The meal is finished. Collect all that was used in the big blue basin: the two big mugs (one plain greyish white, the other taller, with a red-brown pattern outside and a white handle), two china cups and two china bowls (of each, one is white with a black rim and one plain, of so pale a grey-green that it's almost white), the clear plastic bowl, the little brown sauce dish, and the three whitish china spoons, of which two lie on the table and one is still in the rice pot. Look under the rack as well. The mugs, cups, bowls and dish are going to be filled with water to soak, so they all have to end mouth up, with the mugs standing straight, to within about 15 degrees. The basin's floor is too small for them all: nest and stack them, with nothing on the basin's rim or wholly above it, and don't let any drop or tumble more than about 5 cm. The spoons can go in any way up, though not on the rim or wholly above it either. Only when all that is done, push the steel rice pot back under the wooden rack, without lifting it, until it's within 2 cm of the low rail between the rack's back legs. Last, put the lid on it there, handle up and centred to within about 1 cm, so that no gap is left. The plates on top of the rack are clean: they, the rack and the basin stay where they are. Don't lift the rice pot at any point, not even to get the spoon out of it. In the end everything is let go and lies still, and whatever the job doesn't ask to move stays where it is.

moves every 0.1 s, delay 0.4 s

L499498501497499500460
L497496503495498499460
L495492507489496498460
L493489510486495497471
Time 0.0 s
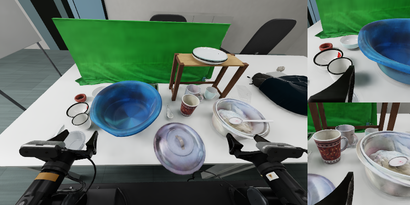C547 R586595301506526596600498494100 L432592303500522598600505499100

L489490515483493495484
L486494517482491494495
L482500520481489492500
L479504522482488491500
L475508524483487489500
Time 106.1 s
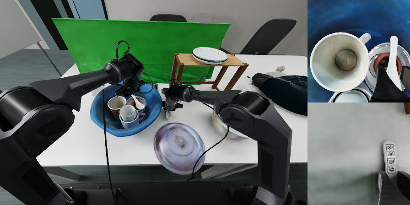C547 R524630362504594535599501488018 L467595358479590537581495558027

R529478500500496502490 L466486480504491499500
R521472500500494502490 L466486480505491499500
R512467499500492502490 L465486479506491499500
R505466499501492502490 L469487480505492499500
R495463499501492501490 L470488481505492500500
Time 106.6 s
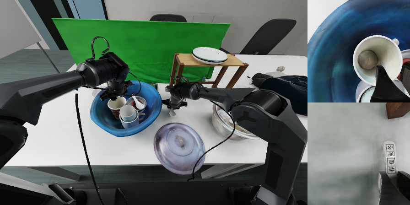C547 R532624361503594534599501490018 L451590347474589536571492570027

R487459500502492501490 L470488482505492500500
R480455501503491501490 L468488481505492500500
R484467500502493501490 L478490487504495500500
R480469499502493502490 L479491487504495500500
R476468499502493502490 L477491485504494500500
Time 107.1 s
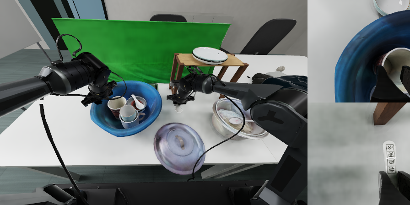C547 R534613360499594534600502499018 L440586339471588538563488577027

R471462500503492502490 L472490482504492500500
R477471500503493501490 L479491487503494500500
R476476499503493501490 L479491487504494500500
R472477499503493502490 L476491484504494501500
R466473500503492502490 L471490481504493501500
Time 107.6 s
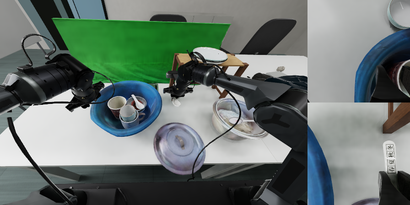C547 R527600360495593536600503508018 L430583332467586538555484582027

R474479500503494502490 L479491487503495501500
R470485500503494502490 L480491487503495501500
R465489501504494502490 L478492485503495501500
R457489502506493503490 L473491481504493501500
R468492501505494502490 L480492486503496501500
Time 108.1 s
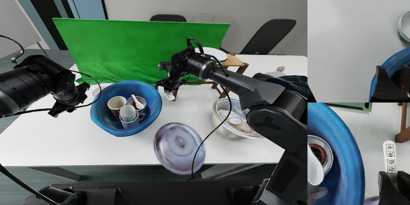C547 R515588360489591540598504518018 L419580326463585538545480587027

R469497503505496502490 L481492487503496501500
R466502506506496502490 L479492486503496501500
R460506508507496502490 L475491482504494501500
R469504506505497502490 L484493487503496500500
R468506507507497503490 L485493488503496500500
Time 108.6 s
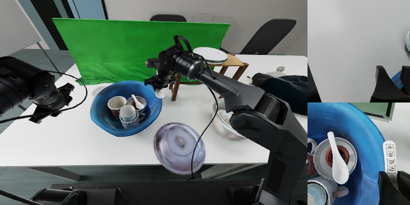C547 R501586360483589543596506526018 L411578320459583538537477590027

R466508509509497503490 L483493487504496500500
R464510512510497504490 L480493485504495500500
R469507510509497504490 L485494488503497500500
R473506509508498504490 L489495491503498501500
R477503509508498504490 L491495492502498501500
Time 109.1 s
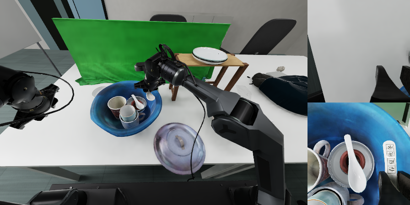C547 R491590361482587546595504530018 L402576315455581537530474592027

R478501509508498504490 L491495493502498501500
R481500508507498504490 L493495494502498500500
R483499507507498504490 L494496495
R485498506506499504490 L496496496502500500500
R486497506506499503490 L497496497
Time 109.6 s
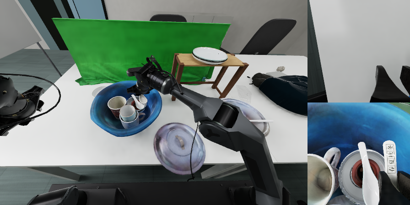C547 R481597363479583552594503533018 L396574310452580537523471593027

R487499505505499503490 L497496497502500501500
R487498505505499503490 L497496497
R488497505505499503490 L498497497502500500500
R491495505504499503490 L499497499
R493493504503499503490 L501498500
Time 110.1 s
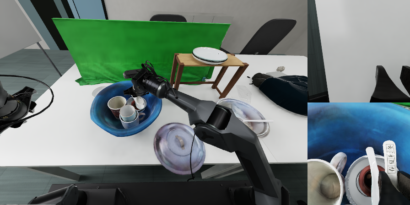C547 R476600364477580556594503535018 L392573307451579536520470593027

R494492504503499503490 L501498501
R495492504503499503490 L502497501
R495493504503499503490 L502497501
R495493504503499503490 L502498500
R496494503502499502490
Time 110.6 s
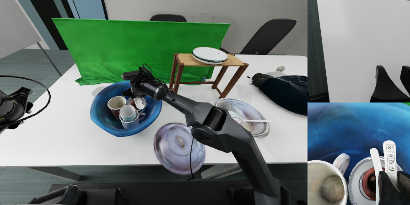C547 R474601365477579557594502535018 L391573306450579536519469593027

R498496502
R499497501
hold
hold
hold
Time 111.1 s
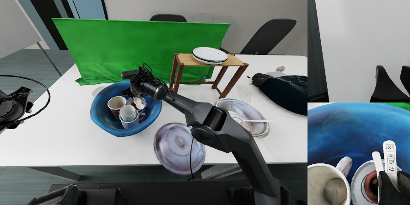C547 R473599366474577558593504536018 L392573306450579537520469593027

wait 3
R500502499500498499490
R499502499500495499490
R499504499500492498490
R499505497499489497490
R500506498498489497490
R501506500497489496490
R501510501496493496490
R501514501495495495490
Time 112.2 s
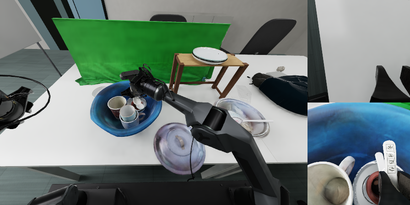C547 R472601365471577557591502542018 L392573306451579537520469593027

R503519499494498495490
R504521499495500495490
R504517499496500497490
R504512499
R504507499
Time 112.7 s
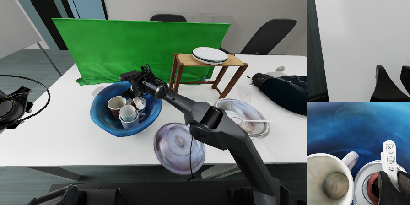C547 R471603366469580552586500551018 L392573306451579537520469593027

R503504499
R503502500499500500514
R502501500499500500512
R502500500499500500509
hold
